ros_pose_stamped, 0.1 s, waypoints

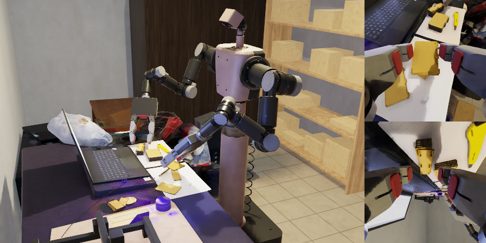R 525 -95 61, 29 64 -71, -90 43 2, 76. L 456 215 72, 30 -64 -70, -92 -40 -3, 69. Camera 956 1736 859, -32 -88 -34, -94 34 0
right_pose: {position: {x: 0.5251, y: -0.0948, z: 0.0609}, orientation: {x: -0.490, y: 0.783, z: 0.210, w: 0.320}}
right_gripper: {position: 0.0758}
left_pose: {position: {x: 0.4556, y: 0.2150, z: 0.0723}, orientation: {x: 0.768, y: -0.511, z: 0.331, w: 0.199}}
left_gripper: {position: 0.0688}

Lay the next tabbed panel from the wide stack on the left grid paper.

right_pose: {position: {x: 0.5253, y: -0.0947, z: 0.0607}, orientation: {x: -0.493, y: 0.781, z: 0.210, w: 0.320}}
right_gripper: {position: 0.0753}
left_pose: {position: {x: 0.4418, y: 0.3307, z: 0.0696}, orientation: {x: 0.821, y: -0.419, z: 0.352, w: 0.161}}
left_gripper: {position: 0.0687}
